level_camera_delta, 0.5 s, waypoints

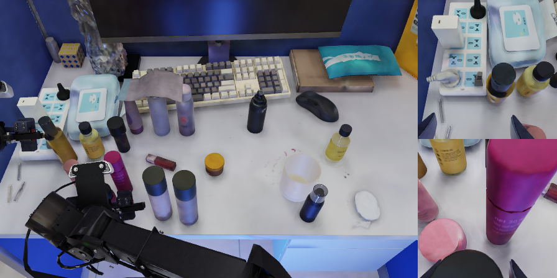R -219 638 332, -11 63 77, 99 -1 14, 53. L -386 529 419, -1 70 72, 100 -1 2, 61. Camera 710, -1 80 60, 100 1 0

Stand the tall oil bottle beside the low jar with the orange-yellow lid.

R507458474500501498501 L500500500500500500501
